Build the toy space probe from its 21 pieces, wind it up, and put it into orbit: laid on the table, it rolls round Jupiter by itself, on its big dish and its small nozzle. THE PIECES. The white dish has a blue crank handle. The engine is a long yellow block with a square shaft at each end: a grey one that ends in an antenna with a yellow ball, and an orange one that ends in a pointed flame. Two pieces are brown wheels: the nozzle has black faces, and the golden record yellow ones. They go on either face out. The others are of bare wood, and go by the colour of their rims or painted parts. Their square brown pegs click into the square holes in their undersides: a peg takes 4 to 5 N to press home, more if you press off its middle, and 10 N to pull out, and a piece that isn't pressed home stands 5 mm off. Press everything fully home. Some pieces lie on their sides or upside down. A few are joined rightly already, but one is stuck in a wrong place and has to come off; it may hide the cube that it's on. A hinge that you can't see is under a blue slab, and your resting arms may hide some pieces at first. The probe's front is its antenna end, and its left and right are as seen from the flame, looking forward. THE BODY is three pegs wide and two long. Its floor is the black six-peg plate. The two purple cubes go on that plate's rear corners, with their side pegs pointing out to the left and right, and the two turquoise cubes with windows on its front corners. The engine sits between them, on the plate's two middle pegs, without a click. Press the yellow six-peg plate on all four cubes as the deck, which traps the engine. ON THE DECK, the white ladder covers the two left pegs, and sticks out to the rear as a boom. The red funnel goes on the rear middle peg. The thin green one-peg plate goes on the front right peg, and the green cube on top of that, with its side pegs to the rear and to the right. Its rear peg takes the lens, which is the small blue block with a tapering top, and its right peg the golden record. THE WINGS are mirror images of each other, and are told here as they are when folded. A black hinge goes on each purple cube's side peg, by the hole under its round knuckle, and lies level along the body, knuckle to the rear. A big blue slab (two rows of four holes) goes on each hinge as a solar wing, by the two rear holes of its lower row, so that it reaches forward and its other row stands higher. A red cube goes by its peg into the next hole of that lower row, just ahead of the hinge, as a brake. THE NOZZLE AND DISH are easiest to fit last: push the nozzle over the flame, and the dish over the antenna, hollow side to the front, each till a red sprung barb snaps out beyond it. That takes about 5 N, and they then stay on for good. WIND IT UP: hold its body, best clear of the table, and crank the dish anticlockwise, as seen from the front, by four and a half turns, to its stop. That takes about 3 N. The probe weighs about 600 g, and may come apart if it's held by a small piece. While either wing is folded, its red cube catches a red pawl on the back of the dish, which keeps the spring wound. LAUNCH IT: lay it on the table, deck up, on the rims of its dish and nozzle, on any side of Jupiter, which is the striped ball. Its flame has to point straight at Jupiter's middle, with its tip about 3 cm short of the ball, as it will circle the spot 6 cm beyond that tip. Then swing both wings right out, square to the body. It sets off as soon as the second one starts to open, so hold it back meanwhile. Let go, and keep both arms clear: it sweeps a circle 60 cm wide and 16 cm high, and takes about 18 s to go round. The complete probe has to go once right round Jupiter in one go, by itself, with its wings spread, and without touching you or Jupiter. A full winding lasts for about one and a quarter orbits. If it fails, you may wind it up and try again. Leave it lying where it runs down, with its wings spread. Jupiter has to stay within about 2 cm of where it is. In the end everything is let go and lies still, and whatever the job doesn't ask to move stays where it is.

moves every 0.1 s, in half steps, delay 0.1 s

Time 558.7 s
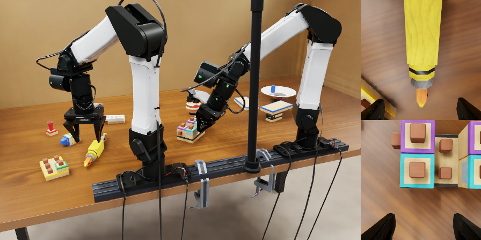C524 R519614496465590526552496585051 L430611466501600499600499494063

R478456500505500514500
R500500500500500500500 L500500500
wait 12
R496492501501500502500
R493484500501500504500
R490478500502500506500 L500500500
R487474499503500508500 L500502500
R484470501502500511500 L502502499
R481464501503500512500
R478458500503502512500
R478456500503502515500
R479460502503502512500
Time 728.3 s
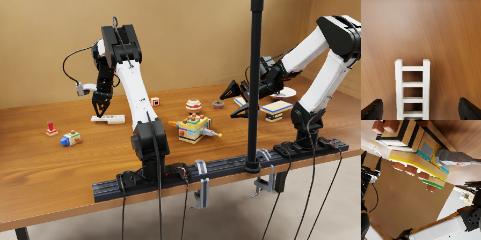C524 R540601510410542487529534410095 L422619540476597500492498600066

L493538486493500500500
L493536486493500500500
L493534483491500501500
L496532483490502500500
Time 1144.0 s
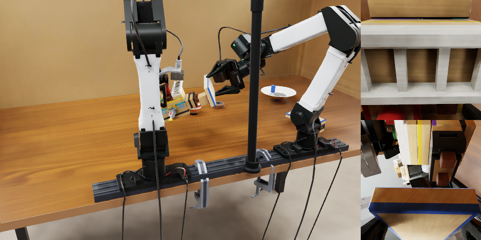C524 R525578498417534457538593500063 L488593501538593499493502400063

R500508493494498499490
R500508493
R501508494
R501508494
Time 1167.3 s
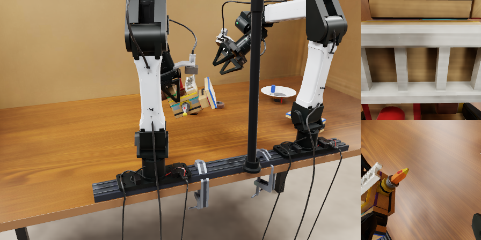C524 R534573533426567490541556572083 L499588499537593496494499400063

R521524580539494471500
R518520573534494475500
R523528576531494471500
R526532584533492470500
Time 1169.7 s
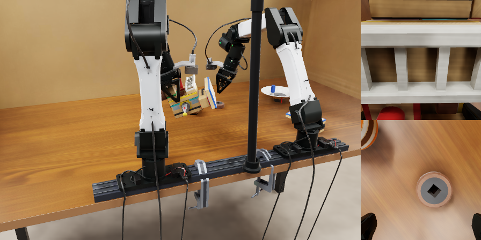C524 R543608577471595507532502595083 L499588499537593496494499400063

R513514520504500492500
R512508518505500494500
R512506518505500494500
R512506518505500494500
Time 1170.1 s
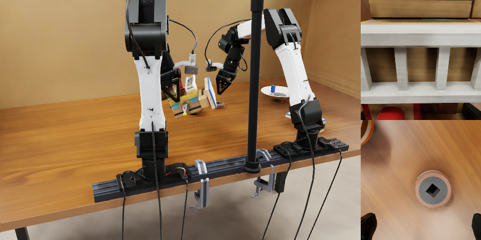C524 R544609577472596507531502595083 L499588499537593496494499400063

R511506517505500494500
R510506518505500494500
R511506517505502494500
R510506518505502494500
R511506517505502494500
R511506517505502494500
R511506517505502494500
R511506517505502494500
R511506517504502495500
R509506513
R507504510
R503502508
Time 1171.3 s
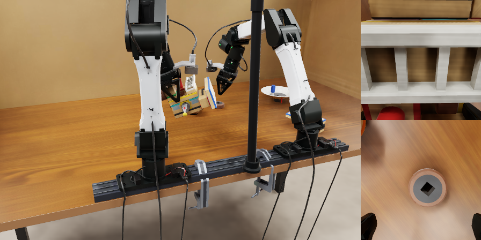C524 R545609578474596508532501595083 L499588499537593496494499400063

R503500508
R503500508
R502500506
R503502505
R503502505
R503502505
R503502505
R503502505
R503502505
R501500504
hold
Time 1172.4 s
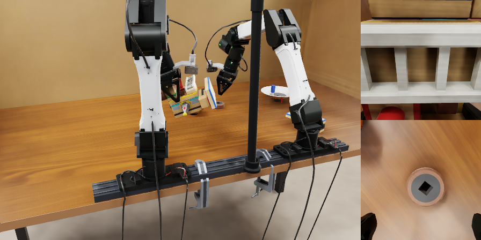C524 R545610579475596509532500595083 L499588499537593497494499400063

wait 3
R500502500
R498504501
R498512501
R494520502
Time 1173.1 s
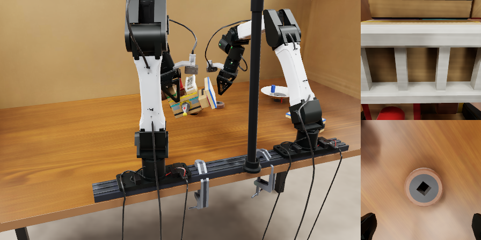C524 R545610579475596509532499595083 L499588499537593497494499400063

R492530503
R492540498499502498500
R491550494495504496500
R493554486492504496500
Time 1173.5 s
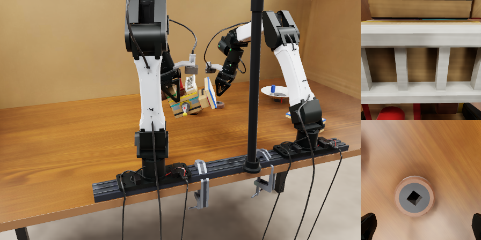C524 R544613583474596513532496595083 L499588499537593497494499400063

R495548482491504497500
R494544480491504497500
R491538480493504497500
R491538480493504497500
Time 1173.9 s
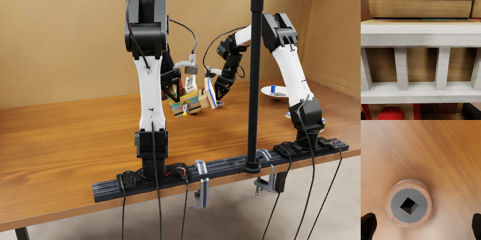C524 R544618584474596513534497594083 L499588499537593497494499400063

R491536477491502497500
R490536475491502497500
R487536477493502497500
R487532477494502499500
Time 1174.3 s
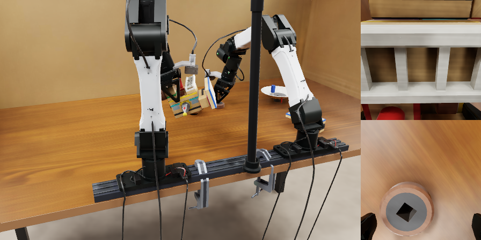C524 R543621584475596513535497594083 L499588499537593497494499400063

R489530476492502498500
R492528474491500497500
R491524477492500498500
R491518477493500497500
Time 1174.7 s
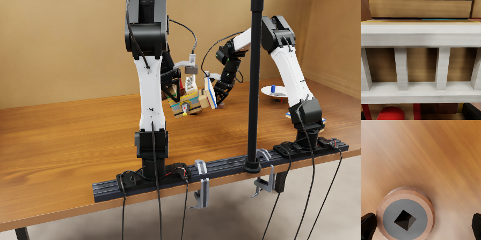C524 R543623584475596512535497593083 L499588499537593497494499400063

R491514477494500499500
R490514478
R491514477494500499500
R491514477494500499500
R491516477494500499500
R491516477494500499500
R490516475493500497500
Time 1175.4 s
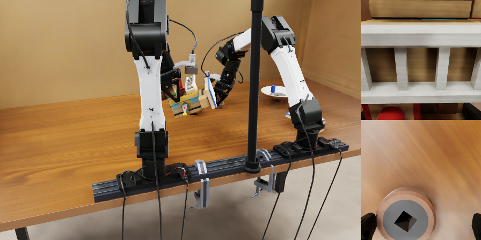C524 R543623584475596513536497593083 L499588499537593497494499400063

R492514474493500497500
R491514477493500497500
R491514477493500497500
R493514476492500498500
R491518470492500498500
R488520465489500498500
R489524459488502496500
R489522462489500498500
R492520464489500498500
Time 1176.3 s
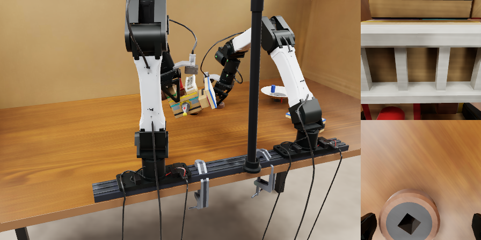C524 R542624584475596512536497593083 L499588499537593497494499400063

R495514475492500498500
R496510481494500499500
R497508485
R498508487
R498506487
R497506488
R495504489
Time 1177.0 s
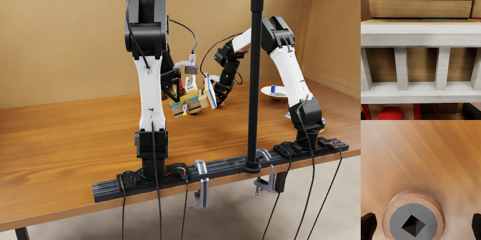C524 R542624583476596511535498593083 L499588499537593497494499400063

R495504489
R495502489
R495502489
R494502487
R495502489
R495502489
R495502489
R495502489
R495502489
R494502492
R496502493
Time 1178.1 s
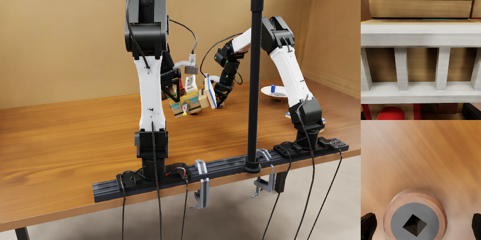C524 R542625583476597511535499593083 L499588499537593497494499400063

R496502493
R496502493
R496502493
R496502493
R496502493
R496502493
R496502493
R496502493
R493502490498502501500
R491504487498504501500
R492506481498506501500
R494508480498506501500
R496502483
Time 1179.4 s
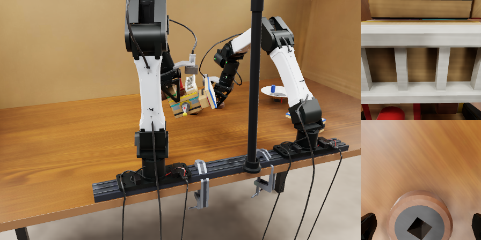C524 R542626581476597510537500593083 L499588499537593497494499400063

R496494491
R497490495
R497490495
R497490495
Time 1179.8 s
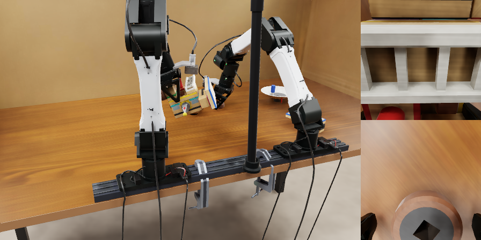C524 R542627580477597509539501592083 L499588499537593497494499400063

R497490495
R497490495
R497488495
R497488495
R496488498
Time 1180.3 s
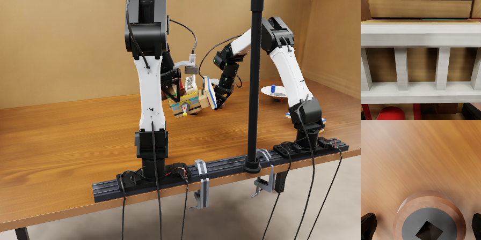C524 R541627580476597509539501592083 L499588499537593497494499400063

R498488501
R498488501
R498488501
R501484504
R500480507
R501476509504502502500
R502472513
R502472513
R502472513505502504500
R500472514507502503500
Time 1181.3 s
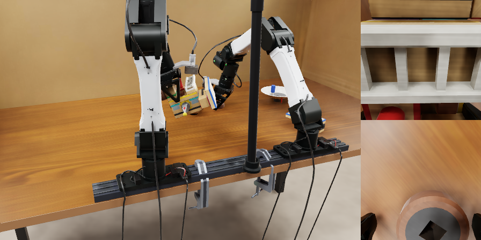C524 R541627579477597509539501592083 L499588499537593497494499400063

R500472514505502504500
R502476513
R502478513
R502478513
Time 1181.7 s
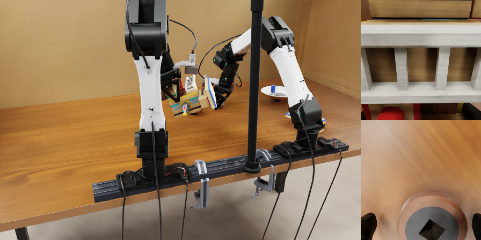C524 R541627580476597509539501592083 L499588499537593497494499400063

R501478512
R501478512
R501478512
R501478512
R502478513
R502478513
R501478512
R502478513504502502460 L500500500501502502490
R502478513504502502460 L502500499501504502490
R502478513504502502460 L504496495504510507490
R502478513504502502460 L505494494508516512490
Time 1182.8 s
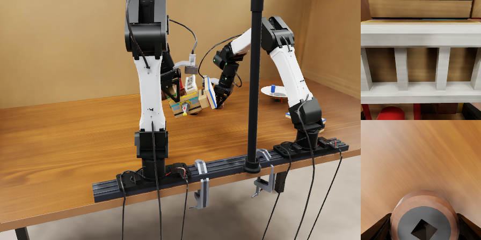C524 R541627580476597509539501592052 L499588499537593497494499400063

R502478513504502502460 L506490491513524520490
R500478514504502502460 L509484489519530524490
R500482510 L507476488524534528490
R500488507 L502472489527536530490
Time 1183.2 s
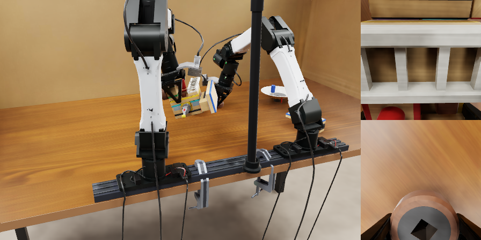C524 R541625580476597510539500592052 L501588497530595496483501401063

R501488504 L498470489529538531490
R501486504 L496468491528538534490
R499474503 L494466492531536535490
R500464500502502503490 L494464495531536535490
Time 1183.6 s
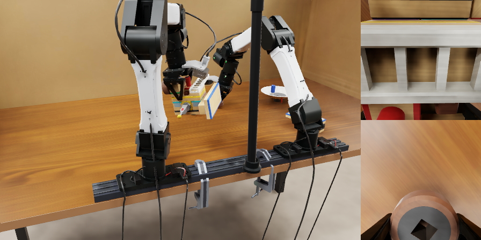C524 R541624580476597510539500592051 L503584495518598503464510407063

R497452492497506507490 L491462494534534535490
R493444483493510512490 L489460495534534535490
R488444467486516519490 L488456496534532535490
R482446456480520523490 L484454498536532536490
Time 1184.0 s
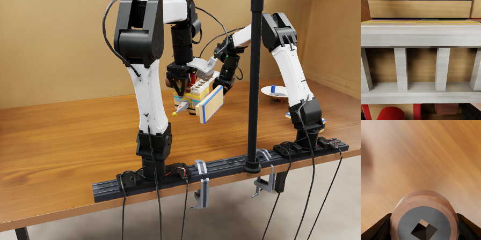C524 R541617578475596509542503591051 L506580493507599514446516417063

R481452440472524526490 L484452501536530536490
R483462429466528528490 L481450501537528533490
R484470419460528527490 L479454502533522531490
R484472416456530528490 L479456505532518529490
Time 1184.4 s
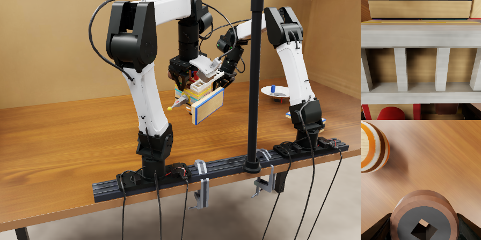C524 R539608572466594504550514585051 L507575491501597526432519429063

R485470418455530526490 L478464507526512524490
R485468418453530527490 L478470510523508520490
R487466420453530527490 L478474510518502516490
R487464420452530525490 L480478509516502513490
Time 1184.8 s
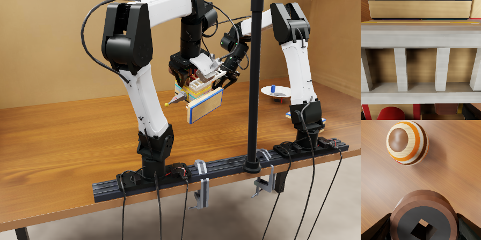C524 R537602561455589493559535573051 L507572491497594533425520437063

R489462420451530524490 L480480509515500512490
R490462422450530522490 L481480508515500512490
R492462424447528522490 L481482508515498512490
R493462425447528522490 L481482508512498511490
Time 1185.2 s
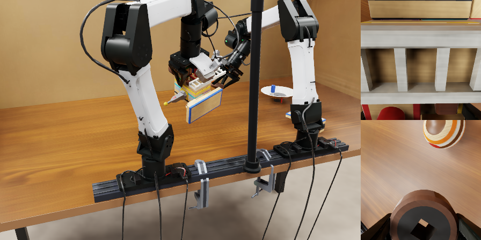C524 R536593548443580482564557552051 L507571491497594535424520438063

R492462428447526522490 L481482508512498511490
R495460428446526520490 L482482510514498510490
R496458430445526518490 L482482510514498510490
R497458432445526518490 L482482510514498510490
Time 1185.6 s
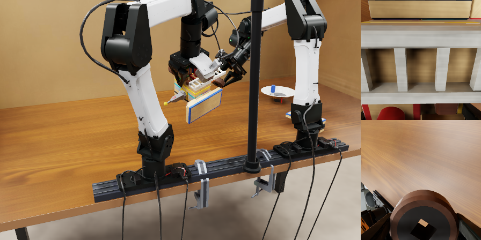C524 R535586537434570473564571529051 L507571491496594535424520438063

R497458435444524517490 L482482510514498510490
R498458436442522518490 L482482510514498510490
R500458440441522516490 L482482510514498510490
R501458441442522515490 L484484508511498509490
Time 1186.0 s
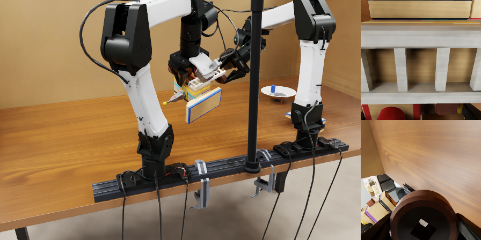C524 R535579526426558466561579504051 L506571491496593536424520438063

R500470461457516512490 L488488508508498509490
R500474464459514511490 L492494506506500505490
R498482465459512511490 L493496504503500505490
R499484467461510510490 L492498503
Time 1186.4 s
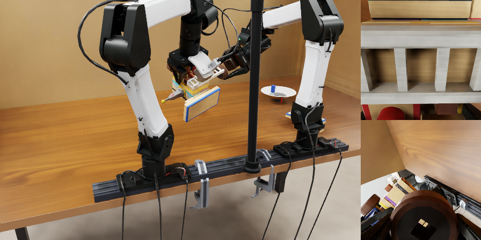C524 R535573520420548463556581484051 L506569491494592539424521439063

R496486469465508509490 L495498503
R494490473471506507490 L495498503
R493494476473506506490 L495498503
R493496478477504506490 L495498503
